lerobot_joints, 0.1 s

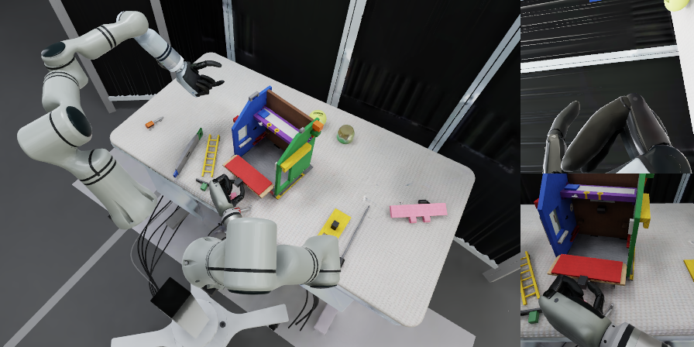R joints 36 -118 -3 -82 -95 59 -129, 291 38 66, 86 -5 -51, 3 100 -5, 17, tips -15 99 106, -32 116 132, -29 87 77, -41 86 60, -60 81 54. L joints -37 -72 -78 -61 -103 68 60, 518 271 235, 87 -49 7, 12 7 -99, 69, tips 22 83 125, 43 139 142, 36 84 80, 48 85 63, 64 81 53. Camera -136 -338 976, 46 31 -83, 57 -82 0
{"right_j1.pos": 36.4, "right_j2.pos": -118.1, "right_j3.pos": -3.2, "right_j4.pos": -81.6, "right_j5.pos": -95.3, "right_j6.pos": 59.2, "right_j7.pos": -129.4, "right_grip.pos": 17, "right_thumb_x.pos": -14.9, "right_thumb_y.pos": 98.6, "right_thumb_z.pos": 106.2, "right_index_x.pos": -31.9, "right_index_y.pos": 115.5, "right_index_z.pos": 132.3, "right_middle_x.pos": -28.6, "right_middle_y.pos": 86.8, "right_middle_z.pos": 77.4, "right_ring_x.pos": -40.9, "right_ring_y.pos": 86.2, "right_ring_z.pos": 60.0, "right_little_x.pos": -59.8, "right_little_y.pos": 80.8, "right_little_z.pos": 54.2, "left_j1.pos": -36.5, "left_j2.pos": -72.3, "left_j3.pos": -78.0, "left_j4.pos": -61.1, "left_j5.pos": -103.1, "left_j6.pos": 67.7, "left_j7.pos": 60.2, "left_grip.pos": 67, "left_thumb_x.pos": 21.7, "left_thumb_y.pos": 82.5, "left_thumb_z.pos": 125.4, "left_index_x.pos": 42.5, "left_index_y.pos": 138.6, "left_index_z.pos": 141.6, "left_middle_x.pos": 35.6, "left_middle_y.pos": 84.5, "left_middle_z.pos": 80.5, "left_ring_x.pos": 48.5, "left_ring_y.pos": 85.2, "left_ring_z.pos": 63.2, "left_little_x.pos": 64.0, "left_little_y.pos": 80.8, "left_little_z.pos": 53.0}

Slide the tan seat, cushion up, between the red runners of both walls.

{"right_j1.pos": 37.3, "right_j2.pos": -117.7, "right_j3.pos": -2.6, "right_j4.pos": -81.0, "right_j5.pos": -95.2, "right_j6.pos": 58.8, "right_j7.pos": -128.3, "right_grip.pos": 0, "right_thumb_x.pos": -14.9, "right_thumb_y.pos": 98.5, "right_thumb_z.pos": 106.4, "right_index_x.pos": -31.9, "right_index_y.pos": 115.5, "right_index_z.pos": 132.3, "right_middle_x.pos": -28.6, "right_middle_y.pos": 86.8, "right_middle_z.pos": 77.3, "right_ring_x.pos": -40.9, "right_ring_y.pos": 86.2, "right_ring_z.pos": 60.0, "right_little_x.pos": -59.8, "right_little_y.pos": 80.8, "right_little_z.pos": 54.3, "left_j1.pos": -36.5, "left_j2.pos": -72.3, "left_j3.pos": -78.0, "left_j4.pos": -61.1, "left_j5.pos": -103.1, "left_j6.pos": 67.7, "left_j7.pos": 60.2, "left_grip.pos": 73, "left_thumb_x.pos": 21.5, "left_thumb_y.pos": 83.4, "left_thumb_z.pos": 124.7, "left_index_x.pos": 42.5, "left_index_y.pos": 138.2, "left_index_z.pos": 141.6, "left_middle_x.pos": 35.6, "left_middle_y.pos": 84.5, "left_middle_z.pos": 80.5, "left_ring_x.pos": 48.5, "left_ring_y.pos": 85.2, "left_ring_z.pos": 63.2, "left_little_x.pos": 64.1, "left_little_y.pos": 80.8, "left_little_z.pos": 53.1}
